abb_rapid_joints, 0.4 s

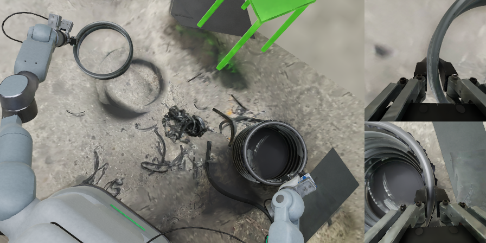R joints -29 29 -31 85 109 -25 42, 515 -434 187, 40 -14 -91, -34 -94 -1, 11. L joints 20 -49 35 -9 -72 31 22, 496 655 56, 33 8 -94, 34 -94 4, 17. Camera 292 -72 1563, 12 8 -99, 57 -82 0
T_ROB_R: MoveAbsJ [-28.6,28.6,-31.4,85.2,109.3,-25.0,41.7], vmax, fine, tool0;
T_ROB_R: g_MoveTo 11.3;
T_ROB_L: MoveAbsJ [19.8,-48.5,35.5,-9.3,-72.4,31.3,22.1], vmax, fine, tool0;
T_ROB_L: g_MoveTo 17.2;

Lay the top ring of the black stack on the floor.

T_ROB_R: MoveAbsJ [-29.6,20.3,-29.1,97.6,115.0,-24.6,43.9], vmax, fine, tool0;
T_ROB_R: g_MoveTo 0.0;
T_ROB_L: MoveAbsJ [20.7,-41.2,33.2,-22.4,-75.0,36.0,16.2], vmax, fine, tool0;
T_ROB_L: g_MoveTo 66.3;
